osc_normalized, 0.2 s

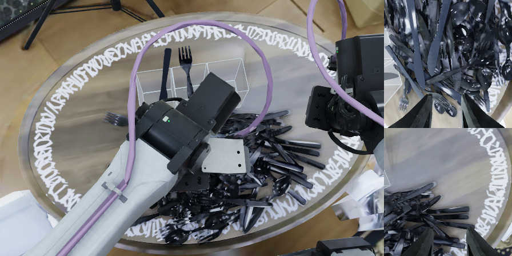R 265 -275 168, 36 -14 -92, -40 -92 -2, 29. L 224 -16 161, 11 -9 -99, -98 14 -12, 25. Camera 68 12 805, 32 -7 -95, -21 -98 0

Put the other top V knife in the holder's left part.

[-0.053, -0.111, -0.012, 0.016, 0.050, -0.058, 0.34, -0.016, -0.122, -0.018, 0.036, -0.024, -0.097, 0.43]
